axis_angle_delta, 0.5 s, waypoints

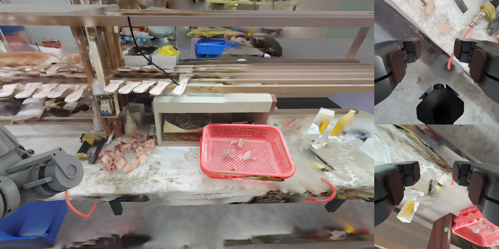R 420 -774 219, 37 -2 -93, -50 84 -21, 74. L 458 599 151, 23 8 -97, 67 -74 10, 76. Base. Camera 56 3 701, 80 0 -60, 0 -100 1

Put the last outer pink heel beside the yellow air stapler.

right position: 0.0 0.0 0.0; rotation: -0.27 0.95 0.19 0.7; gripper: 7.3
left position: 0.0 0.0 0.0; rotation: 0.26 -0.80 -0.54 0.9; gripper: 7.7
base: 0.0 0.0 -0.1
